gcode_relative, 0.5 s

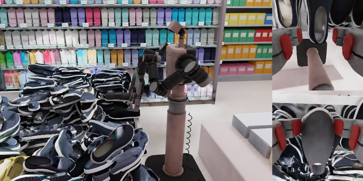R 378 -130 245, 28 -1 -96, 0 100 -1, 61. L 354 55 248, 14 -18 -97, 0 -98 18, 85. Camera 525 1774 1015, -10 -93 -34, -99 10 0

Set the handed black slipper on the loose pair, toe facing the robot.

T1 G91 G1 X4.2 Y-4.6 Z-9.1 A-0.2 B1.6 C-0.8 S13.0
T2 G91 G1 X0.5 Y1.0 Z0.2 A0.0 B0.0 C0.0 S85.5
